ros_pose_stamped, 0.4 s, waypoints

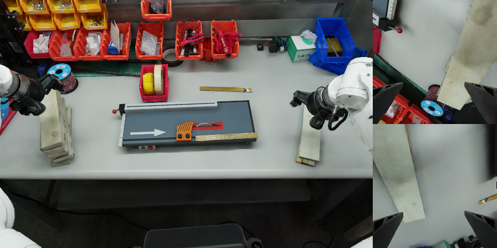R 530 -390 125, 42 2 -91, 42 88 21, 81. L 590 420 190, 45 -12 -89, -44 83 -34, 81. Camera -19 0 874, 57 0 -82, -5 -100 -4
right_pose: {position: {x: 0.5298, y: -0.3905, z: 0.1248}, orientation: {x: 0.233, y: 0.948, z: 0.060, w: 0.206}}
right_gripper: {position: 0.0812}
left_pose: {position: {x: 0.5900, y: 0.4203, z: 0.1905}, orientation: {x: -0.263, y: 0.935, z: -0.122, w: 0.206}}
left_gripper: {position: 0.0812}

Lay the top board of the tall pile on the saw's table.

right_pose: {position: {x: 0.5150, y: -0.4335, z: 0.1080}, orientation: {x: 0.167, y: 0.959, z: -0.040, w: 0.227}}
left_pose: {position: {x: 0.5730, y: 0.4439, z: 0.1874}, orientation: {x: -0.173, y: 0.963, z: 0.005, w: 0.205}}
